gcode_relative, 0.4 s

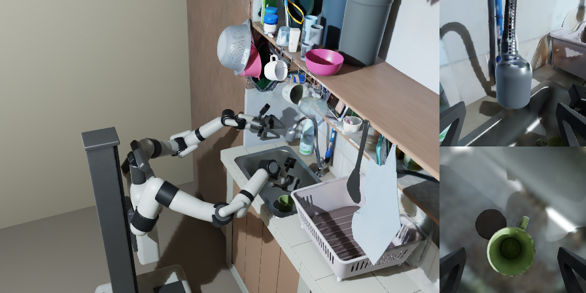R 669 -88 -366, 47 39 -80, 66 -75 2, 89. L 701 82 -179, 73 -67 -12, -67 -74 2, 88. Base. Camera -193 -1556 1000, 28 77 -56, 94 -34 0

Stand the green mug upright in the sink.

T1 G91 G1 X-24.1 Y-10.3 Z30.2 A6.8 B-6.5 C-1.5 S90.0
T2 G91 G1 X26.4 Y-25.3 Z-0.7 A-0.1 B-0.4 C0.9 S89.7
M100 (base) 0.0 0.0 -0.2
